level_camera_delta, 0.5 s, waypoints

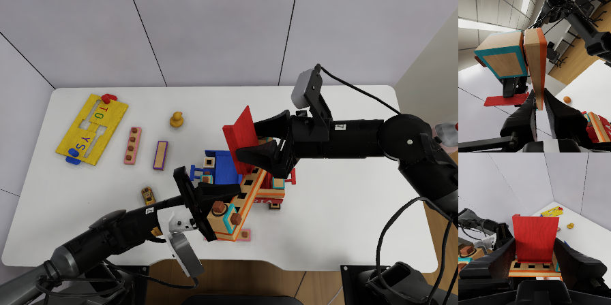R 21 452 218, -90 39 18, 36 44 83, 72. L -7 492 134, 96 -15 25, 26 81 -52, 16. Camera 854, -3 92 40, 100 4 0

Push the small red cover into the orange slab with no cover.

R500501498500499498459 L500500500500500500484
